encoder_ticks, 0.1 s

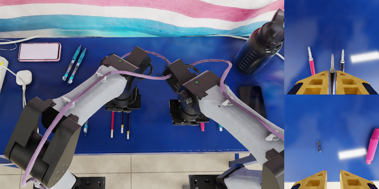R joints 31 84 53 -60 0 31, 196 -111 63, -2 -1 -100, -1 -100 1, 11. L joints -33 100 65 -58 0 -31, 241 70 43, -4 3 -100, -4 -100 -3, 4. Camera 1 25 847, 33 -2 -94, -2 -100 1
2401,3002,2651,1366,2045,2401,11,1672,3190,2788,1391,2048,1696,4

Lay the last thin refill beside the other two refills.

2401,3002,2651,1366,2045,2401,10,1661,3167,2723,1466,2048,1666,0
